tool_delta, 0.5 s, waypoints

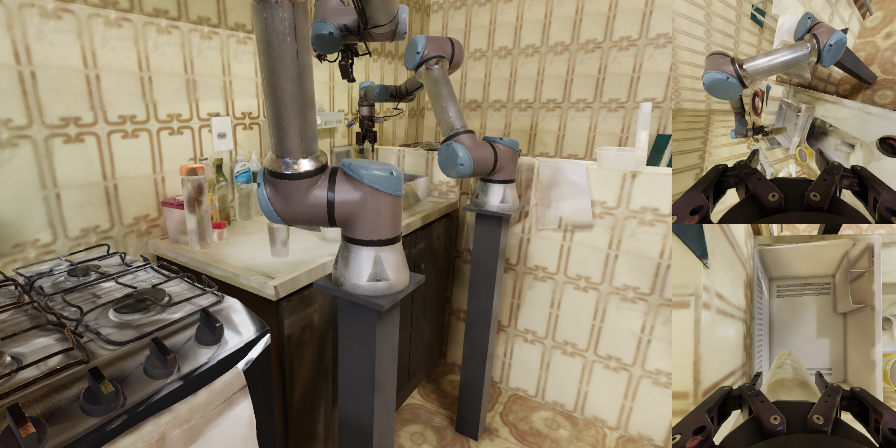R 146 217 1976, 1 100 0, -62 0 -78, 82. L 53 -105 1300, 23 58 78, -16 82 -56, 87. Camera 546, 0 28 96, 100 0 0

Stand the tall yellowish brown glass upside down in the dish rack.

R500500507500500500460 L500500500500500500501
